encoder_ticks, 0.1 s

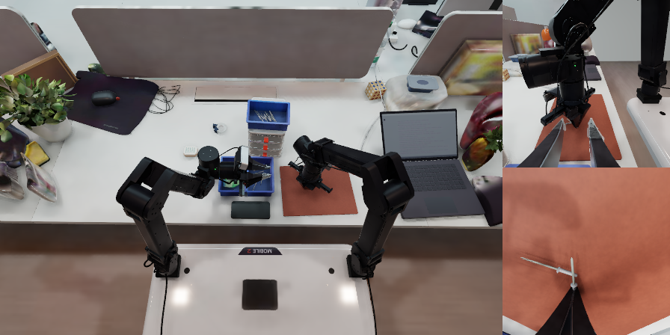R joints 28 105 65 -49 1 68, 282 -160 17, -1 0 -100, -66 -75 1, 2. L joints -29 99 34 62 62 4, 259 -5 173, -1 -100 -1, -100 1 2, 21. Camera -155 44 937, 49 0 -87, 0 -100 0
2363,3246,2792,1487,2059,2827,2,1722,3175,2437,2758,2755,2089,21

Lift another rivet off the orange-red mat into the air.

2363,3246,2792,1486,2059,2827,0,1722,3175,2437,2758,2755,2089,21
